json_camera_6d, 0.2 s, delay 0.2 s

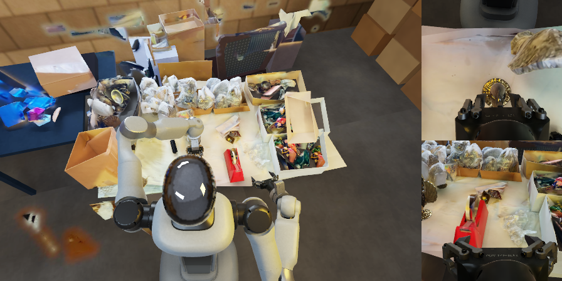R 274 186 1284, -23 -37 90, 96 -25 15, 102. L -93 124 1447, 0 66 75, -99 8 -8, 46. Camera 1368, 2 -52 -86
{"right": {"position": [0.274, 0.186, 1.284], "rotation": [-0.168, -0.897, -0.410, 0.958, -0.247, 0.148], "gripper": 0.102}, "left": {"position": [-0.093, 0.124, 1.447], "rotation": [0.116, 0.747, -0.655, -0.993, 0.085, -0.079], "gripper": 0.046}}

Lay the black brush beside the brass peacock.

{"right": {"position": [0.274, 0.186, 1.284], "rotation": [-0.168, -0.897, -0.410, 0.958, -0.247, 0.148], "gripper": 0.102}, "left": {"position": [-0.093, 0.119, 1.443], "rotation": [0.115, 0.746, -0.656, -0.993, 0.085, -0.078], "gripper": 0.052}}
